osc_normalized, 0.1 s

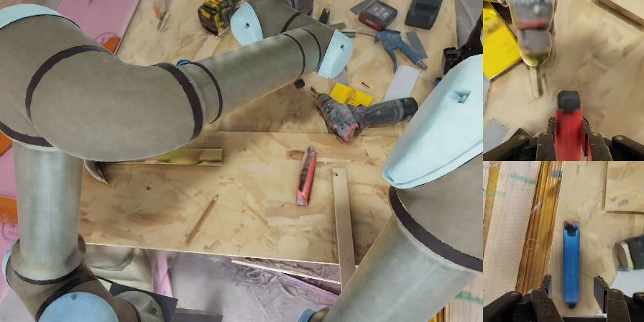R 673 -360 97, 0 0 -100, -17 99 0, 50. L 681 25 47, -1 1 -100, -59 81 1, 29. Camera 96 -67 781, 38 21 -90, 22 -97 -13

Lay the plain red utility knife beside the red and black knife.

[0.000, 0.000, 0.000, 0.000, 0.000, 0.000, -0.14, -0.001, 0.000, -0.010, 0.000, 0.000, 0.000, 1.00]
